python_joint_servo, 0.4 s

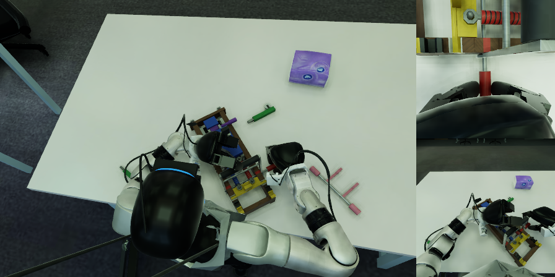R joints 4 -79 18 -32 -15 12 3, 253 -170 31, -2 32 -95, 80 57 18, 13, tips -27 76 127, -27 97 121, -56 44 53. L joints -39 20 -35 12 63 -58 49, 201 -79 123, -23 -83 -51, -48 -36 80, 16, tips 22 70 121, 27 98 122, 53 40 49. Camera -98 -164 902, 42 21 -88, 20 -97 -14
right.servo_j([0.071, -1.377, 0.311, -0.560, -0.267, 0.201, 0.055])
right.gripper.move(0.013)
right.move_thumb(-0.027, 0.076, 0.127)
right.move_index(-0.027, 0.097, 0.121)
right.move_middle(-0.056, 0.044, 0.053)
left.servo_j([-0.683, 0.351, -0.607, 0.208, 1.103, -1.021, 0.851])
left.gripper.move(0.016)
left.move_thumb(0.022, 0.070, 0.121)
left.move_index(0.027, 0.098, 0.122)
left.move_middle(0.053, 0.040, 0.049)

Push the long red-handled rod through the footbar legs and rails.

right.servo_j([0.073, -1.377, 0.311, -0.573, -0.267, 0.218, 0.058])
right.gripper.move(0.000)
right.move_thumb(-0.027, 0.077, 0.127)
right.move_index(-0.027, 0.098, 0.122)
left.servo_j([-0.700, 0.347, -0.610, 0.227, 1.069, -1.032, 0.820])
left.gripper.move(0.000)
